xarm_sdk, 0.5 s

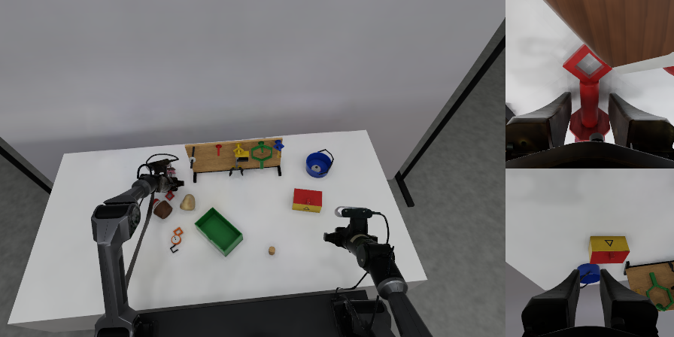R 222 -305 204, 57 0 -82, 12 99 9, 21. L 549 279 19, 48 0 -88, 1 100 0, 37. Camera -89 -33 1042, 56 -3 -83, -8 -100 -2
right.set_servo_cartesian([222.2, -304.8, 204.0, 174.0, 34.5, 169.9])
right.set_gripper_position(179)
left.set_servo_cartesian([549.3, 279.2, 19.3, 179.8, 28.4, 179.1])
left.set_gripper_position(319)

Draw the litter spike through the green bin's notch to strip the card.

right.set_servo_cartesian([222.3, -304.8, 204.0, 174.0, 34.5, 169.9])
right.set_gripper_position(187)
left.set_servo_cartesian([555.1, 279.1, 17.7, 179.9, 29.8, 179.4])
left.set_gripper_position(323)
